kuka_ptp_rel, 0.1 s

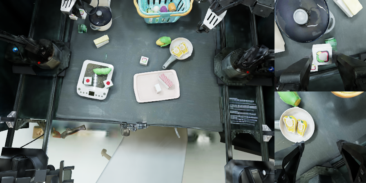R joints -35 -29 43 1 61 -1, 135 -260 153, 14 22 -97, 84 -55 0, 60. L joints 56 -16 39 -10 61 71, 204 302 111, -3 -18 -98, -98 20 -1, 37. Camera -310 8 794, 20 1 -98, 5 -100 0

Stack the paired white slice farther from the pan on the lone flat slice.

R: GRIP(60.4)
L: PTP_REL {A1 5.54, A2 1.58, A3 -0.49, A4 -0.15, A5 -0.12, A6 5.58}
L: GRIP(0.0)
